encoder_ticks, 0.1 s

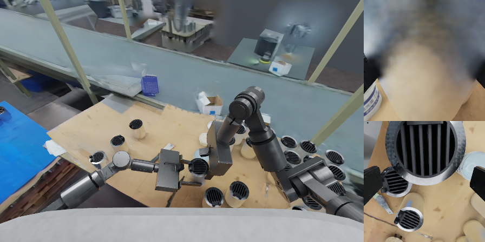R joints 144 -94 -118 -89 39 129 -40, 385 -97 247, 0 17 -99, 100 -2 0, 94. L joints -99 -88 137 -88 -75 47 72, 385 -66 167, -2 -96 -27, -100 2 0, 83. Torso joints 357. Base. Head 0 48. Camera 61 1 875, 66 0 -75, 0 -100 0
3684,983,703,1035,2495,3513,1592,94,922,1049,3609,1049,1200,2587,2864,83,357,0,0,2048,2048,2595

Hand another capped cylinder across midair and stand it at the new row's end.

3674,1037,733,987,2526,3542,1572,94,953,1068,3600,1036,1185,2587,2898,70,357,0,0,2048,2048,2594
